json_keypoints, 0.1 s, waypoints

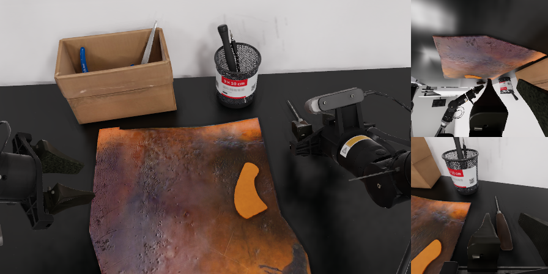R 472 -169 44, 84 22 -50, 25 -97 0, 55. L 331 213 103, 31 -62 -72, 91 40 5, 49. Camera 40 30 575, 61 -1 -79, -4 -100 -2
{"right": {"points": [371.6, -195.2, 103.7, 462.6, -132.7, 43.5, 481.7, -205.3, 43.8]}, "left": {"points": [293.6, 287.4, 188.8, 362.8, 226.8, 104.4, 299.8, 199.1, 100.8]}}

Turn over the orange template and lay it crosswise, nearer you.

{"right": {"points": [367.3, -190.5, 114.2, 457.2, -127.2, 53.2, 477.3, -199.7, 54.0]}, "left": {"points": [293.3, 288.3, 188.7, 363.0, 227.8, 104.5, 299.6, 199.5, 101.1]}}
